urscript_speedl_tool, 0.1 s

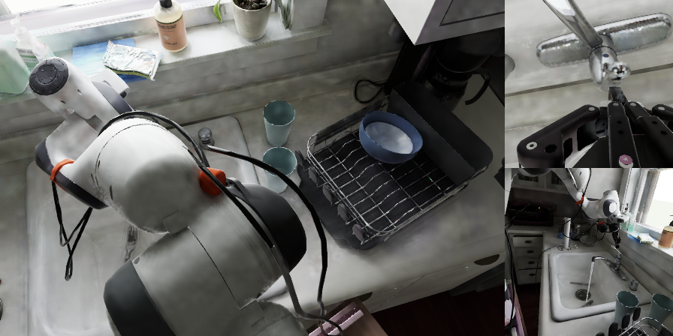R -328 796 554, 0 94 34, -100 1 -4, 0. Camera 993, 0 87 49, 100 0 0

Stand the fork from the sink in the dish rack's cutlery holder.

speedl(in_tool([-0.014, 0.001, 0.000, 0.00, 0.00, 0.00]), a=5)
rq_move(255)
